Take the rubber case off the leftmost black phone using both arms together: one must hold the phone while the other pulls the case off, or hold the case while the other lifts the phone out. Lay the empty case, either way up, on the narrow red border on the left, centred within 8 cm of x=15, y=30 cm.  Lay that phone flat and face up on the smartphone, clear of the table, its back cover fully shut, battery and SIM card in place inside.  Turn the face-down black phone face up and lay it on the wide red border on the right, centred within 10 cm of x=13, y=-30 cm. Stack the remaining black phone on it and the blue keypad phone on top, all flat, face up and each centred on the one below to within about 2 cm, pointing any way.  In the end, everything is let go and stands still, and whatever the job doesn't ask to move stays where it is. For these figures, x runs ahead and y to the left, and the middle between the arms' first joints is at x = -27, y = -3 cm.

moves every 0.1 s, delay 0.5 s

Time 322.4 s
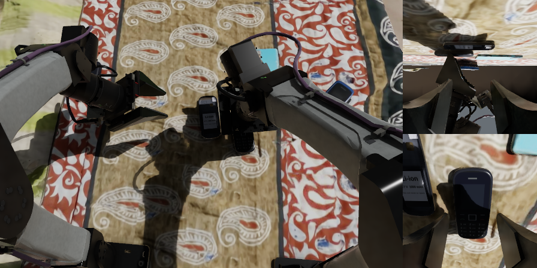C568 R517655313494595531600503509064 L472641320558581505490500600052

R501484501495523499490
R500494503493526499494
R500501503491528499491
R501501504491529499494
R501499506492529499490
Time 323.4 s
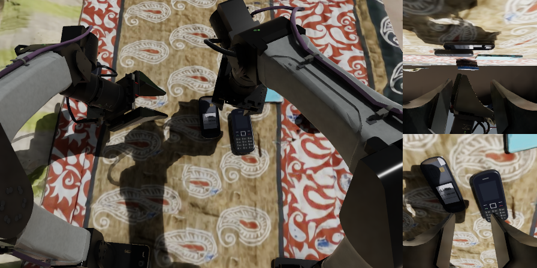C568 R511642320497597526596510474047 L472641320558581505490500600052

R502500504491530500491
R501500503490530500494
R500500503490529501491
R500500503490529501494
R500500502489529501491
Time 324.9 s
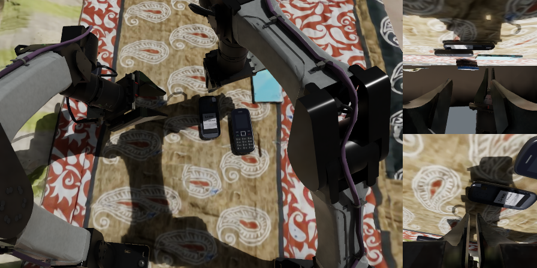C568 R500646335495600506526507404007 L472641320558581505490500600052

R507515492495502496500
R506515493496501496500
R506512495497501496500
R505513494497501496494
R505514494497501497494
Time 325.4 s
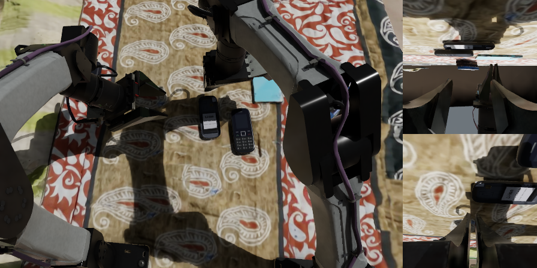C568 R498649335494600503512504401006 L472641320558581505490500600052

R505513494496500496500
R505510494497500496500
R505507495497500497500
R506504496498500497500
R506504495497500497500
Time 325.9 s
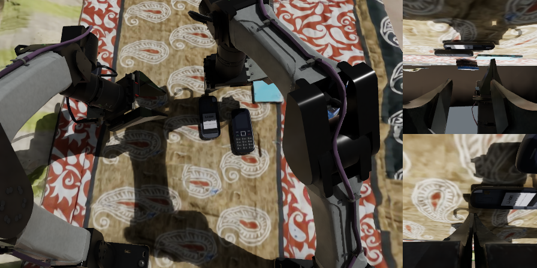C568 R498652335494600502510503401000 L472641320558581505490500600052

R506504493497500496500
R506504493497500496500
R506504493497500496500
R507504494497500496500
R507504493497500496500
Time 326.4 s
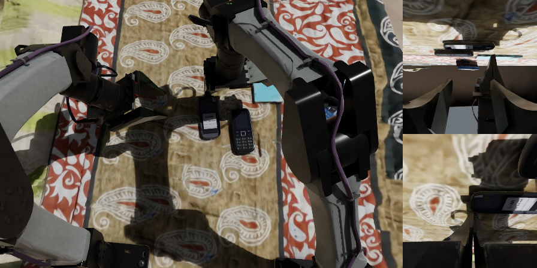C568 R498654335494600502510502401000 L472641320558581505490500600052

R507504493497500496500
R506504493497500496500
R506504493497500496500
R506504494497500496500
R507504494497500496500
R507504494497500496500
R507504494497500496500
R506504494497500496500
R507504493497500496500
R506504494497500496500
R507504494497500496500
R507505493497500496500
R508505493497500496500
R509506492497500496500
R510506492497500496500
R509505493498500497500
R509503495499500497500
R509502496
R508500498
R507499499
R507498500
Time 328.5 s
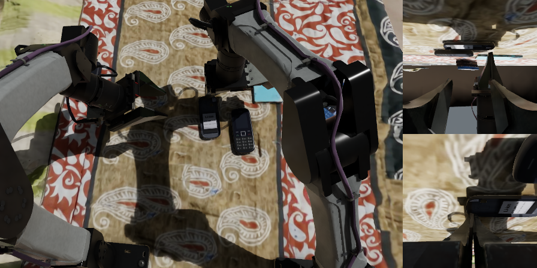C568 R499655333495600500510500401000 L472641320558581505490500600052

R507499499
R507500499
R508500498
R508498499
R508498498
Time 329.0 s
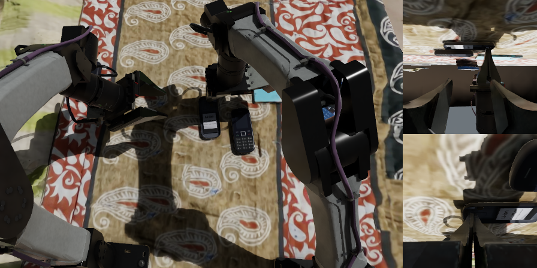C568 R499658333495600499510499401000 L472641320558581505490500600052

R507497499
R507497498
R507497498
R507497498
R507497498
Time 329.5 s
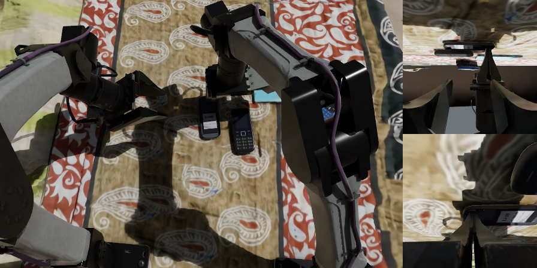C568 R499659333495600499510500401000 L472641320558581505490500600052

R507497498
R507497498
R507497498
R506497497
R505497497
R504497497
R503496497
R503496497
R503496497
R503496497
R503496497
R503496497
R503496497
R502496498
R501496499
R501496499
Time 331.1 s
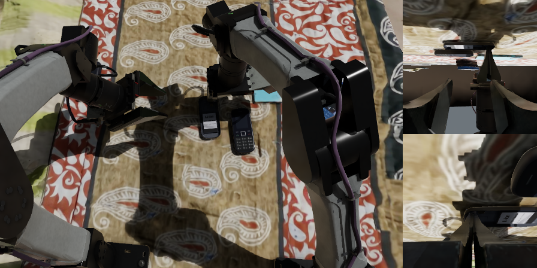C568 R500659333495600499509500400000 L472641320558581505490500600052

R501496499
R500496499
R501496499
R501496499
R501496499
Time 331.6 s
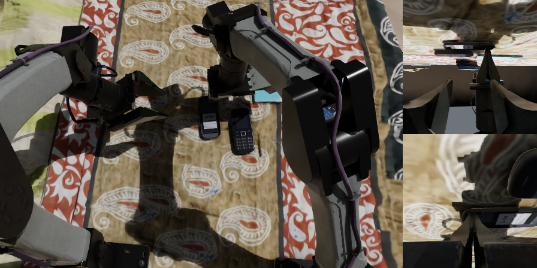C568 R501659332496600498509499400000 L472641320558581505490500600052

R500496499
R501496499
R500499500
R500502500
R500502500
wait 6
R499501500
R497501499
R495501498
R494501498500499500500
R494501498
R493501497500498500500
R492501496
R490501495
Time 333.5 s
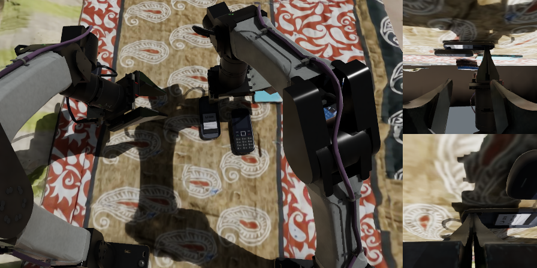C568 R501659332496600499510499400000 L472641320558581505490500600052

R489501495500497500500
R488500494499497500500
R487500494499497500500
R486500493499497501500
R484500492499496501500
R484500492499496501500
R485500493499497501500
R487500494499497501500
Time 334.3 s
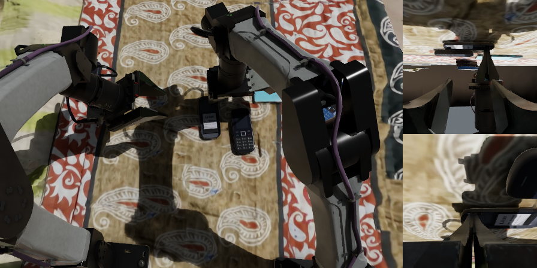C568 R500659332497600499510499401000 L472641320558581505490500600052

R489500495
R490500495
R491500496
R491500496
R492500496
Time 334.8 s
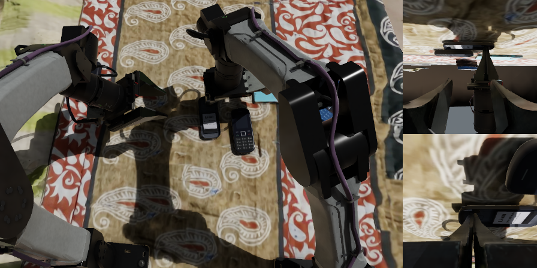C568 R499659331497600499512500401000 L472641320558581505490500600052

R492500496
R492500496
R492500496
R492500496
R492500497
R494500497
R495500498
R496500499
R497500499
R497500500
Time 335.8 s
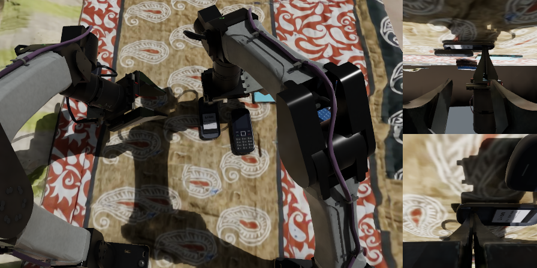C568 R498659330497600499514500401000 L472641320558581505490500600052

R498500500
R498500500
R498500500
R498500500
R498500500
R498500500
hold
R500493500
R501486500
R501488500
R501492499
R501495499
R501496500
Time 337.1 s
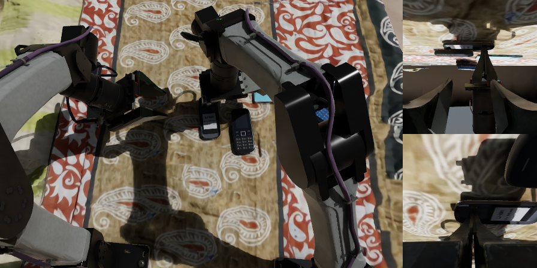C568 R497659330498600499515500401000 L472641320558581505490500600052

R500496501
R500496501
R500495502
R500496501
R501496502
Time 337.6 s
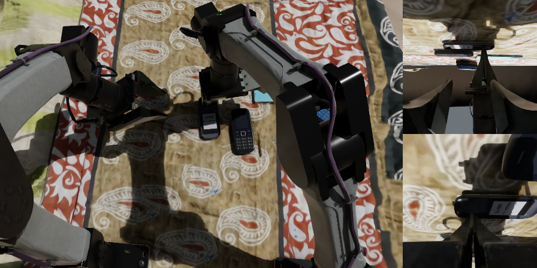C568 R497657329498600498515499401000 L472641320558581505490500600052

R502496503
R504496504501502502500
R506497505501502502500
R509497506501503502500
R509497506501503503500
R511498507501504503500
R513498507501504503500
R513499507501504503500
R512499507501504504500
R509499507502503504500
R507499507502503504500
R505498507503502503500
R503498508504502503500
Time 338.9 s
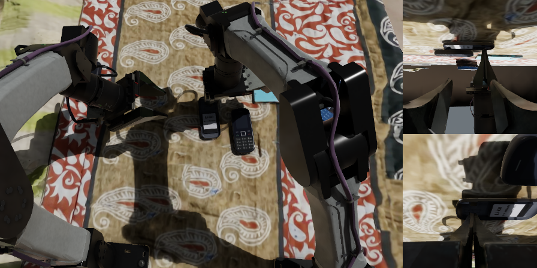C568 R499657330497600497513498401000 L472641320558581505490500600052

R504498508504502503500
R504497507504502503500
R503496508504502503500
R503495508504502503500
R503495509504502503500
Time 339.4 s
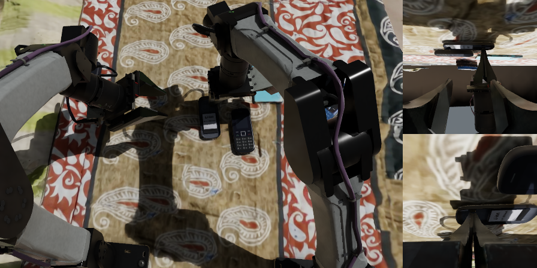C568 R501658330496600495512496401000 L472641320558581505490500600052

R503494509504502503500
R503495508504502503500
R503494508504502503500
R503495509504502503500
R503495508504502503500
R504494509504502503500
R504495509504502502500
R503495508504502502500
R503495509504502502500
R504495509504502503500
R503495508504502503500
R503495508504502502500
R503495509504502502500
R504495508504502502500
R503495508504502502500
R503495508504502502500
R504495509504502502500
R504495508504502502500
R504495508504502502500
R503495508504502502500
R504494509504502502500
R504495508504502502500
R503495508504502502500
R504495508504502502500
R503495508504502502500
R503495509504502502500
R504495508504502502500
R503495508504502502500
R504495509504502502500
R503495508504502502500
R503495508504502502500
R503495508504502502500
R504495508504502502500
R504495509504502502500
R504495507503502502500
R503495507503502502500
R502495506503502502500
R502495506503502502500
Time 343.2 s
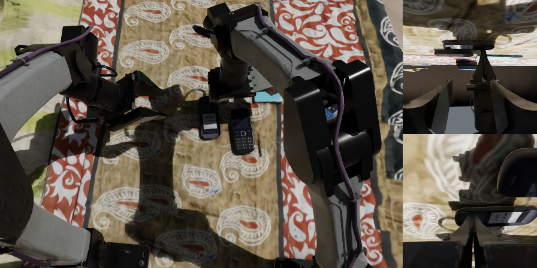C568 R501658330496600495512496401000 L472641320558581505490500600052

R502495506503502502500
R502495506503502502500
R502495506503502502500
R502495505503502502500
R501495504502501502500
R500496503
R499497502
R499497502
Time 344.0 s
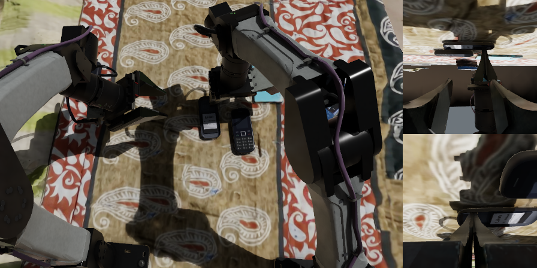C568 R501659331495600496511497401000 L472641320558581505490500600052

R499497502
R499497501
R500497502
R500497502
R500497502
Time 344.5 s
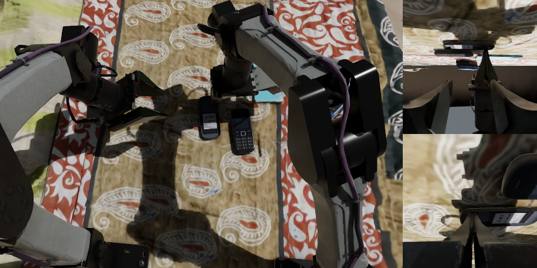C568 R502658332494600497510498401000 L472641320558581505490500600052

R499497501
R499497501
R499497501
R500502500500500500500
R500506499499500499500
R501509498498500499500
R502512497497500499500
R502514496496500499500
R502514496496500499500
R502514496496500498500
R501514496496500498500
R501514496496500498500
R501514496496500498500
R501514496496500498500
R501514496496500498500
R501513496496500498500
R501511496497500499500
R501510497497500499500
R502510497497500498500
R502510497497500498500
R502510497497500498500
R502510497497500498500
R501506498498500499500
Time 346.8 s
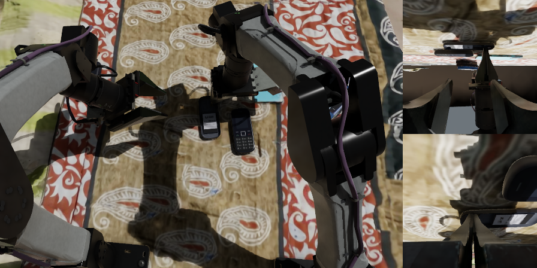C568 R502659332493600497510497401000 L472641320558581505490500600052

R501502498500500499500
R501502498
R501502498
R501502498
R501502498
R501502498
R500502498
R500502498
R501502498
R501502499
R501502499
R501502498
R501502498
R500502498
R500502498
R501502498
R501502499
R501502498
R499501498
R497500498
R496500497500499500500
R495500497
R494500496500498500500
R493500496
R491500495
R490500494500497500500
R488500493500497500500
R487500492500496500500
R487500493500496500500
R491500495
R496500497
R498499499
R498499499
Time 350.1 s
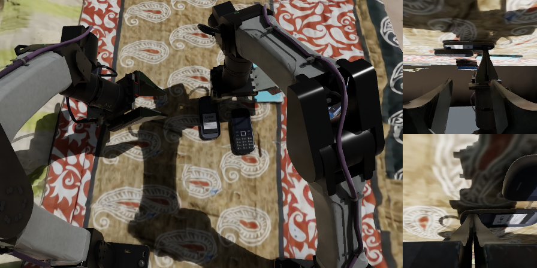C568 R501659331493600496510497401000 L472641320558581505490500600052

R497498499
R497498499
R497498499
R497498499
R497498499
R497498499
R497499499
R497499499
R497499499
R498498499
R498499499
R497499499
R497498499
R498499499
R497499499
R497499499
R499492499
R500485500500500500500
R500485500
R500486499
R500488499
R500489499
R500489499
R500489499
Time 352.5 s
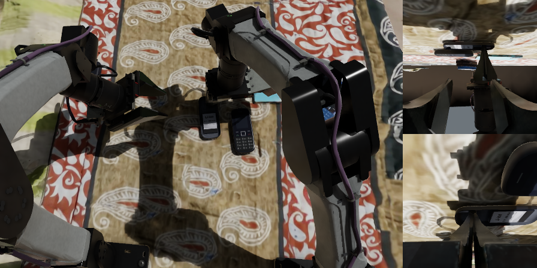C568 R499659330494600496513496401000 L472641320558581505490500600052

R500489500500500499514
R501489500500500499507
R501489501499501497511
R501491501498501496500
R501492502498502495514
R503493500497502494510
R504494498497502494510
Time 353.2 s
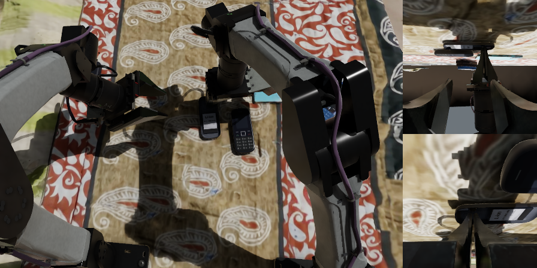C568 R499658330494600495513496401006 L472641320558581505490500600052

R503493498498502494505
R503494497499502495500
R502496497499501496500
R502496496500501496500
R502496497500501496500
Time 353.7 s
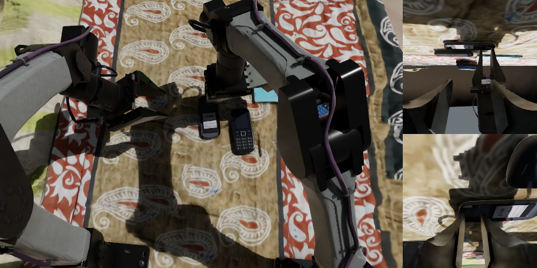C568 R499657332495600494512494401022 L472641320558581505490500600052

R502498496500500496500
R502500496500500496500
R502500496500500496500
R502500496500500496500
R502500496500500496500
R502500496500500496500
R502499497499500497500
R502499497499500497500
R502499497
R502499497
R502499497
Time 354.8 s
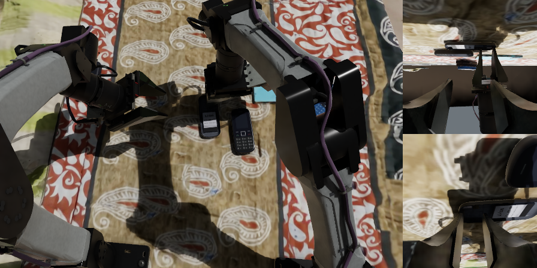C568 R499657332497600493510493401026 L472641320558581505490500600052

R502499496
R502500497
R502500497
R502500497
R502499497
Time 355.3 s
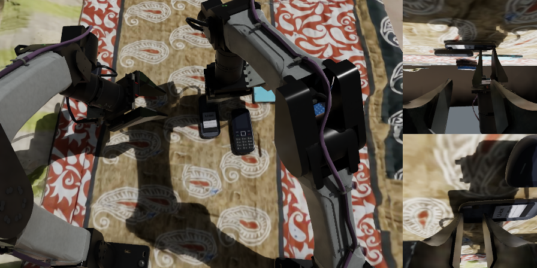C568 R499657332498600493510493401026 L472641320558581505490500600052

R502499497
R501500497
R501500498
hold
hold
hold
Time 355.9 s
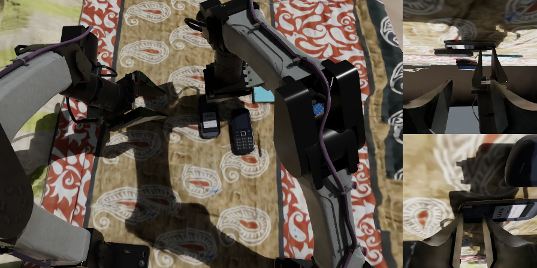C568 R499657332500600493510493401026 L472641320558581505490500600052

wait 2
R499498500
R497495503
R497495503
R497495503
R497495503
R497491504503500502500
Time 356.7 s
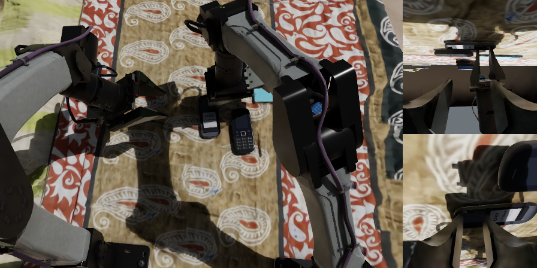C568 R500659330502600491510490401026 L472641320558581505490500600052

R498487504504500502500
R498488504504500502500
R498488504504500502500
R498488504504500502500
R498488504504500502500
R498488504504500502500
R498488504504500502500
R498488504504500502500
R498490504503500502500
R499497502
R499505501500500500500
R500509500
R500509501
R500509501
R499508502
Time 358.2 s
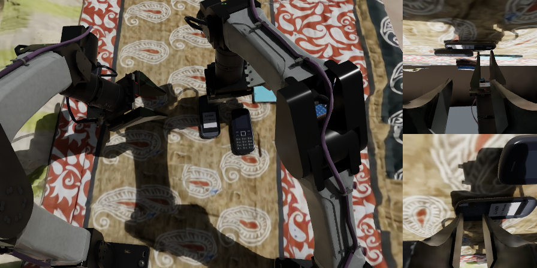C568 R500656331501600493510493401026 L472641320558581505490500600052

R499507502
R499507502
R499507502
R499507502
R499507502
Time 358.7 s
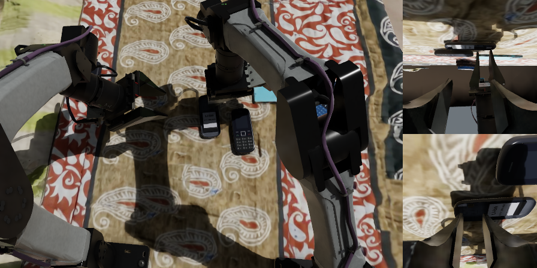C568 R500656330501600492510492401026 L472641320558581505490500600052

R499507502
R499506503
R499506503
R499506502
R499506502
R499506501
R499505501
R499505501
R499505501
R499505501
R499505501
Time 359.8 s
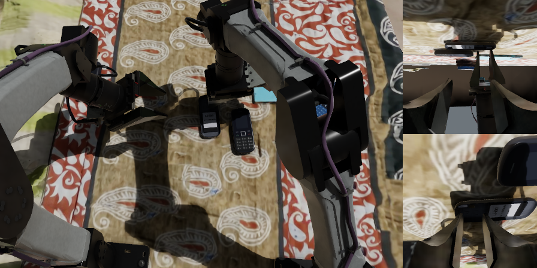C568 R500656331501600493510493401026 L472641320558581505490500600052

R499505501
R499505501
R500505501
R500505500
R500505500
R500505499
R505503502499501500500
R508502504499502500500
R511501505500503500500
R512500506500503500500
R512500506500503500500
R510499506500503500500
R508499504
R506499504
R506499504
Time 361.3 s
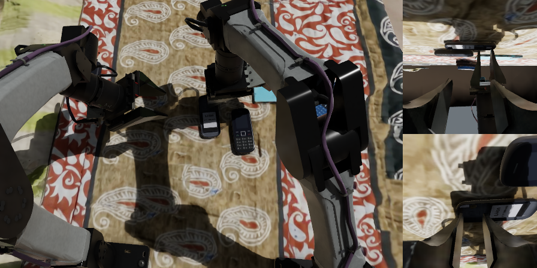C568 R500657331500600494510494401026 L472641320558581505490500600052

R506499503
R506499503
R506499504
R506499504
R506499503
R506499504
R503499502
R501499501500500500500
R498499500
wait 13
R502501498
R501501499
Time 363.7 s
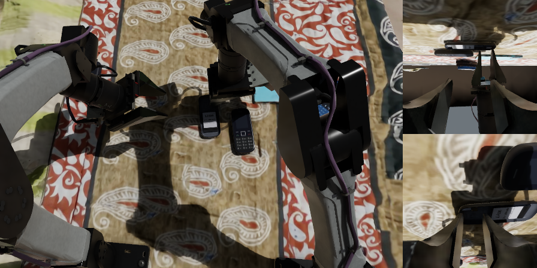C568 R501657332500600494508494401026 L472641320558581505490500600052

R501501498
R501501498
R501501499
R502501499
R501501498
R501501498
R501501499
R502501499
R502506497498500499500
R502510496497500499500
R502514496496500499500
R502516495496500498500
R502518495495500498500
R502518495495500498500
R502517495496500498500
R502514495496500499500
R502514495496500499500
R502514495496500498500
R502514495496500498500
R502514495496500499500
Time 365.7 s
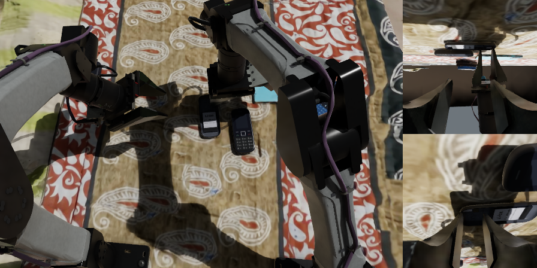C568 R501657332500600493508493401026 L472641320558581505490500600052

R502514495496500499500
R502514495496500499500
R502514495496500498500
R502509496497500499500
R501505498499500499500
R501505498
R501506498
R501506498
R501506497
R501506498
R501506498
R501506497
R501506497
R501506498
R501506498
R501506498
R501506497
R501506498
R501506498
R501506498
R501505498
R501506498
R501505498
R501505498
R501505498
R501505498
R501505498498500499495
R501505498498500499495
R501505498
R501505498
R501505497
R501505498
R501505498
R501505498
R501505498
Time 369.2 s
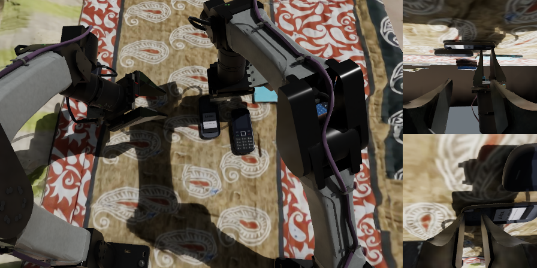C568 R501657332501600493507493401022 L472641320558581505490500600052

R501505497
R501505497
R501505498
R501505497
R501505498
R501505497
R501505497
R501505498
R501505497
R501505497
R501505497
R501505497
R501505498
R501505498
R501504498
R501504498
R500494500501500501500
R499484503504500502500
R499485503504500502500
R499485502503500502500
R499485502503500502500
R499485502503500502500
R499486502503500502500
R499486502503500502500
R499486502503500501500
R499486502503500501500
R499486502503500502500
R499486502503500502500
R499486502503500501500
R499486502503500501500
R499489502
R499492501502500501500
R499495501
R500497500501500500500
R500497500
R500497500
R500497500501500500494
R500497500501500500494
R500497500
R500497500
R500497500
R500497500
R500497500
R500497500
R500497500
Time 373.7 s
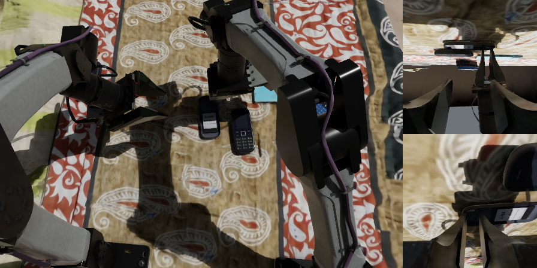C568 R501657332501600494507494400016 L472641320558581505490500600052

R500497500
R500497500
R500497500
R500497500
R500497500
R500497500
R500497500
R500497500
R500497500
R500497500
R500497500
R500497500
R500503498499500500500
R500508497498500499500
R500512495497500499500
R501515495496500498500
R501517494496500498500
R501517494496500498500
R501516494496500498500
R501516494496500498500
R501516494496500499500
R501517494496500499500
R501516494496500499500
R501516494496500499500
R501517494496500499500
R501516494496500499500
R501516494496500499500
R501516494496500499500
R501517494496500499500
R501516494496500499500
R501516494496500499500
R500511496497500499500
R500506497498500500500
R500506497
R500506497
R500506497
R500506497
R500506497
R500506497
R500506497
R500506497
R500506497
R500506497
R500506498
R500506498
R500506498
R500505498
R500505498
R500505498
R500505498
R500505498
R500505498
R499494500501500501500
R499484503504500502500
R499484503504500502500
R499485503504500502500
R498485502504500502500
R498485502504500502500
R498485503504500502500
R499485503503500501500
R498485502503500502500
R499485503503500502500
R499485503503500502500
R499485503503500501500
R499485503503500501500
R498485503503500501500
R498485503503500502500
R499485503503500502500
R498485502503500502500
R499485503503500501500
R499485503504500501500
R498485503503500502500
R499488502
R499491501502500501500
R499493501
R499496500501500500500
R499496500501500500495
R500496500501500500495
R500497500
R500496500
R499492502
R499492502
R499492502
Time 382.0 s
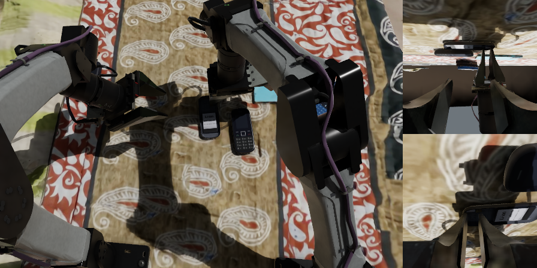C568 R501657333501600494507494400014 L472641320558581505490500600052

R499492502
R499492502
R499492502
R499492502
R499493502
R499493502
R499493502
R499493502
R499493502
R499493502
R499496501
R500499500500500500500
R500501499
R500502499
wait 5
R500502499500500500488
R500501500500500500488
R500501498
hold
hold
hold
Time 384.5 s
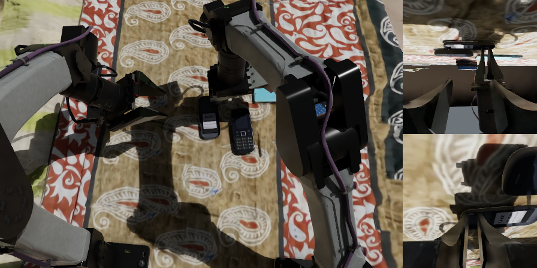C568 R502659332501600493507493400008 L472641320558581505490500600052

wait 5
R500501496499500499500
R499500494498499499500
R499499493498499499500
R499499491497499499500
R499499489496498498500
R499499486495498498500
R499499484494498498500
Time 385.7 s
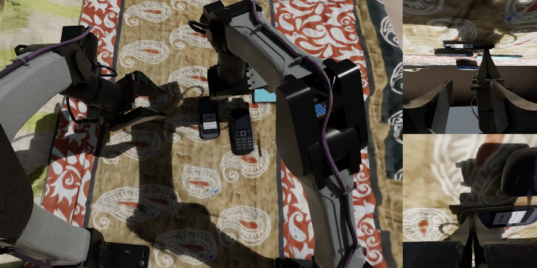C568 R502659332501600493507493401000 L472641320558581505490500600052

R499499482493498497500
R500500484494498498500
R501500486494499498500
R502500490495499498500
R503500490496499498500
R503500491496499498500
R503500491496499498500
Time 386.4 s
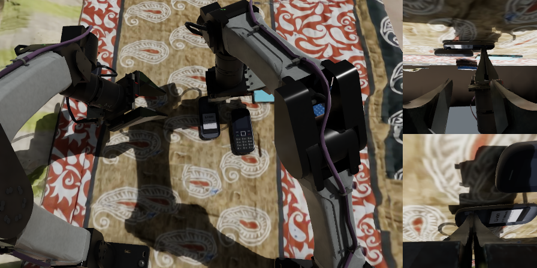C568 R501659330502600491508491401000 L472641320558581505490500600052

R503500491496500498500
R503500491496500498500
R503500492496500499500
R503500492496499499500
R503500495497500499500
R504500498
R504500498498501499500
R504500498
R504500498
R504500498
R504500498
R504500498
R504500498
R504500498
R504500498
R504500499
R504500499
R504500499
R503500499
R503500499
R503500500
R502500502
R500501504
R499501507
